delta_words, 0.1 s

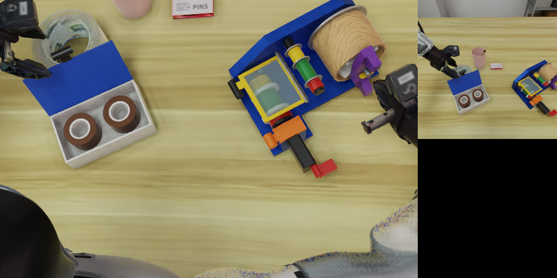R 120 795 322, -39 52 76, -89 0 -45, 0. L -339 721 368, 45 89 7, -26 6 96, 58. Camera 877, -14 94 31, 99 14 0

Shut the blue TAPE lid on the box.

R right 0 L right 2 down 2 away 4 tipnear 2 ccw 8 tipright 2 close 1
